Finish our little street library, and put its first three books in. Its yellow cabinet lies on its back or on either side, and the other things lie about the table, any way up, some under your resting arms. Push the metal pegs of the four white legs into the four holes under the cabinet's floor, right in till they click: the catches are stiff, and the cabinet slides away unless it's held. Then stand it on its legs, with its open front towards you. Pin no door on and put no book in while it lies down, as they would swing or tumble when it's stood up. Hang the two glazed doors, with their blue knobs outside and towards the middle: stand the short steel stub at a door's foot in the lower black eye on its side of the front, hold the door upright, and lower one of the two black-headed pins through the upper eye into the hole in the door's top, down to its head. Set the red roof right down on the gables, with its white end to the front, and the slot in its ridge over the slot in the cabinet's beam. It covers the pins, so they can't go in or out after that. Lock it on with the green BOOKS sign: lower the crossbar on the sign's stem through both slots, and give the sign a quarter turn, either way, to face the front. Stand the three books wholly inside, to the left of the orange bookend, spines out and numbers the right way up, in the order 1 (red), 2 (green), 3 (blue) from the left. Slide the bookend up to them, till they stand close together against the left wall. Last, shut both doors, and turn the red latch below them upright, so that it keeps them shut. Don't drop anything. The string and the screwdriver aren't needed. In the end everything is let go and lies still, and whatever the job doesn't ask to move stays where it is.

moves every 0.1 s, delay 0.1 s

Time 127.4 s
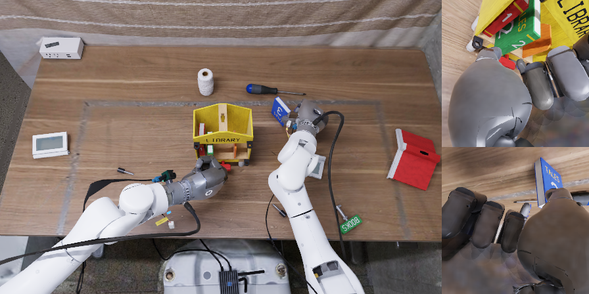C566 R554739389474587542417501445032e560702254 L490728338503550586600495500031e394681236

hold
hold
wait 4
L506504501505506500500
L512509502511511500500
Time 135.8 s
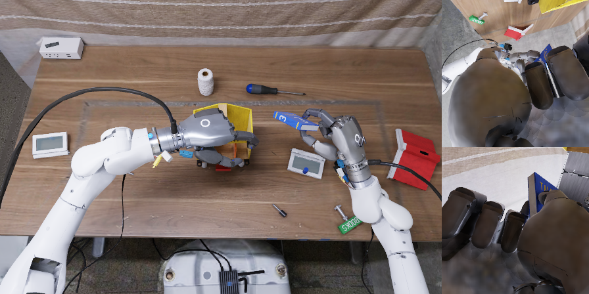C566 R545687351412510546471566430014e597699230 L512685331563577493559457568031e405685254

R482504479496500507490 L504494498491498496500
R482511477493503510490 L503492498490498496500
R482514477493502509490 L503494498492498497500
R483516477493503509490 L502496499495499498500
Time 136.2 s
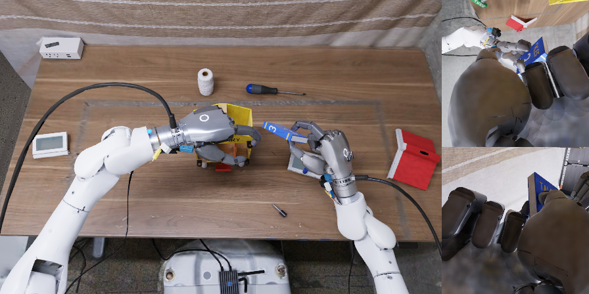C566 R538690342412504547464557426014e592702219 L513682330568572486555462574031e405686253

R485515479493505510490 L501498498496499498500
R483517478492504510490 L501498499497499499500
R489511486495502506490
R492507489497502505490
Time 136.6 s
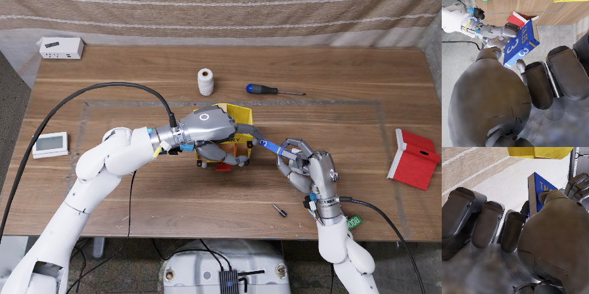C566 R533695335414500551455546424014e586704208 L514681330570570484554464576031e406686252

R493506490497503505490
R491508489496502505490
R493507491497502505490
R495505493498502504490
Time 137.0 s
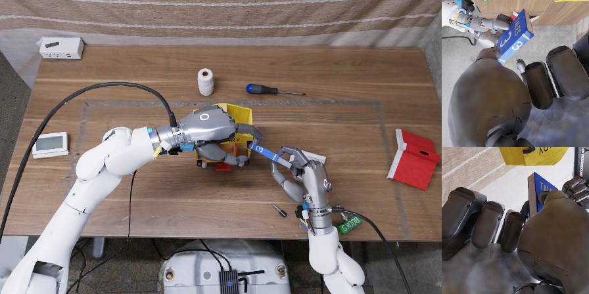C566 R531698332416497554449540423014e582704203 L514681330570570484554464576031e406686252

R496503495499501503490
R497502495499501502490
R496503495499501502490
R495504494498502503490
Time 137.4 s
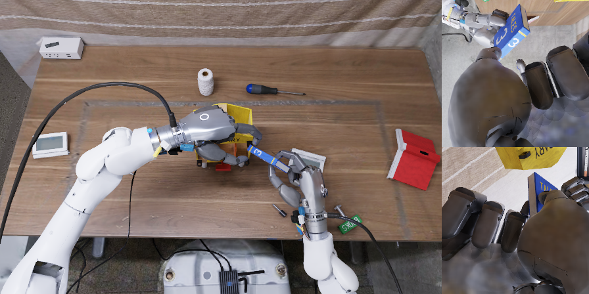C566 R529699330417495555447537424014e580704200 L514681330570570484554464576031e406686252

R496503495498501503490
R498501497
hold
hold
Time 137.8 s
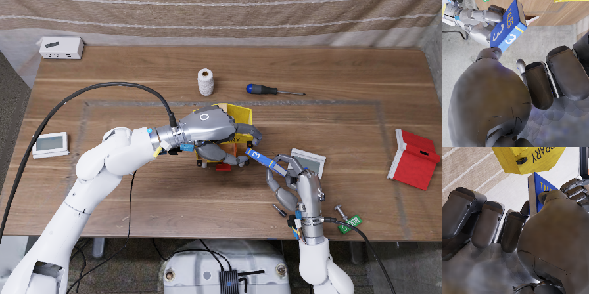C566 R528701329417495556446534423014e578704198 L514681330570570484554464576031e406686252

hold
L506507499499500500500
L512513498
L514516496498499500500
L509511497
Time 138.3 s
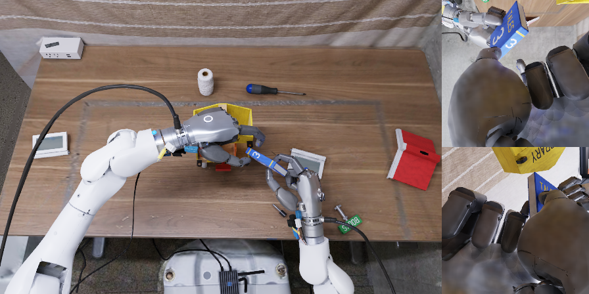C566 R528700329417494556446534423014e578704198 L517685330570570484553465577031e407688252

L507508497
L507507498
L507507498
L506507498
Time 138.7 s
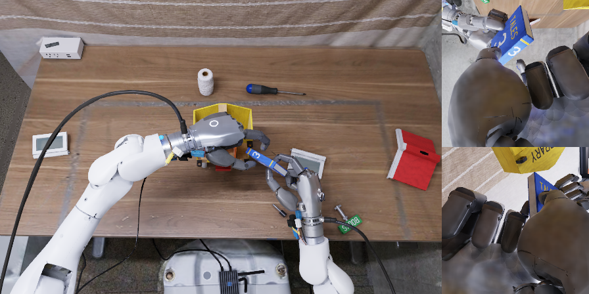C566 R528700329417494556446534423014e578704198 L520687329570570484553465578031e409689251

L506506499
L506507499
L505506499
L504505498
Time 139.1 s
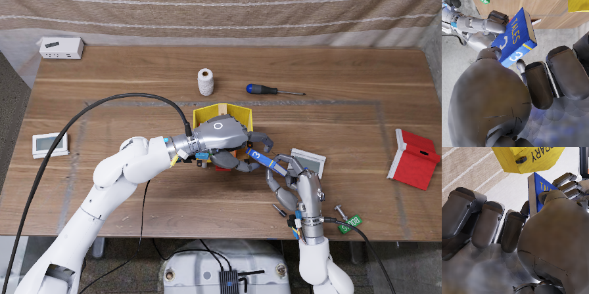C566 R528700329417494556446534423014e578704198 L522689328570570484553465578031e410690251

L502503499
L501502500
hold
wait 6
L500500500500500500467
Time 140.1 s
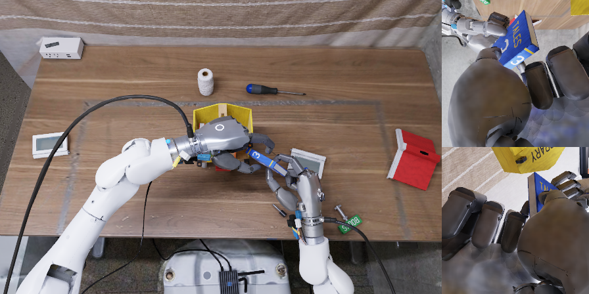C566 R528700329417494556446534423014e578704198 L522690328570570484553466578032e410690251

L500500500499500500467
L500500500499500500489
L500500500500500500489
L500500500500500500489
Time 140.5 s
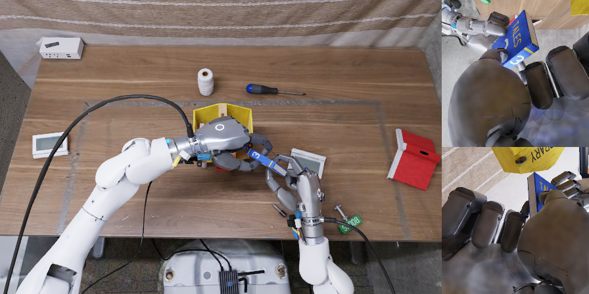C566 R528700329417494556446534423014e578704198 L522690328570570483553466578014e410690251

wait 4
R500500500500500500522
R500500500500500500522
R500500500500500500517
hold
hold
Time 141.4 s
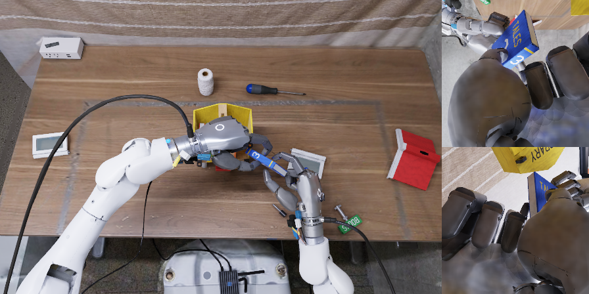C566 R528700329417494556446534423030e579704198 L522690328570570483553466578014e410690251

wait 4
R511502494500501499500 L497487493506501504490
R522504489500501498500 L493473487513502508490
R520504491 L493474489512502506490
R522507496499500495500 L493473490512502507490
